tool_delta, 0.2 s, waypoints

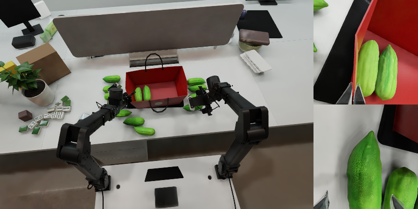R 227 843 490, -32 93 20, -24 -28 93, 63. L -184 809 527, 17 65 74, 80 -53 27, 3. Camera 918, -2 86 50, 100 2 0

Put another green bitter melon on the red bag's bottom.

R497502519500500500501 L500500500500499500497
